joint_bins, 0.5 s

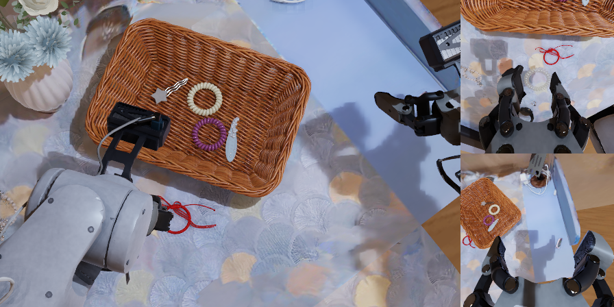R joints -88 -80 92 -127 -78 -3 63, 463 -240 209, 82 12 -55, 14 -99 0, 121. L joints 34 -54 -24 -96 34 17 -74, 438 131 100, 23 -13 -96, -57 -82 -3, 44. Camera 234 76 916, 28 -9 -96, -31 -95 0

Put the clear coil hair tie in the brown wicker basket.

128 128 128 128 128 128 128 255 105 93 141 180 125 119 139 63
